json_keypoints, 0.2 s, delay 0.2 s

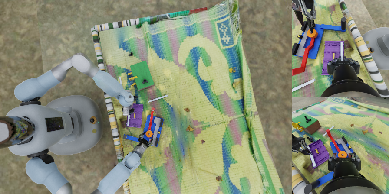R 619 -223 79, 44 34 -83, 59 -81 -1, 65. L 498 -38 24, -10 -33 -94, -95 31 0, 10. Camera 634 -57 1429, 2 9 -100, 97 -22 0
{"right": {"points": [565.7, -263.5, 178.8, 593.7, -188.3, 79.9, 644.0, -257.1, 78.7]}, "left": {"points": [510.8, 2.1, 136.5, 484.0, -33.0, 23.9, 512.6, -42.4, 24.0]}}

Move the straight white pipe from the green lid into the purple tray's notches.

{"right": {"points": [566.6, -263.2, 180.8, 594.6, -187.7, 81.9, 645.5, -257.2, 80.8]}, "left": {"points": [512.6, 2.4, 133.6, 478.7, -30.4, 21.0, 521.4, -44.7, 21.4]}}
